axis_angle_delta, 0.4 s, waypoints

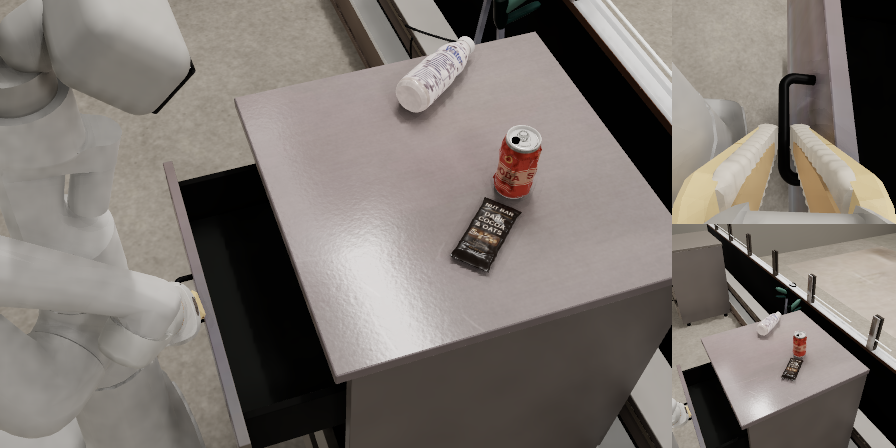R 141 -3 -153, 20 58 -79, 98 -5 21, 9. Camera 111 -797 1018, 22 58 -78, 93 -36 0

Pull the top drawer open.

position: -0.7 0.0 0.0; rotation: -0.98 -0.11 -0.15 0.2; gripper: 0.0
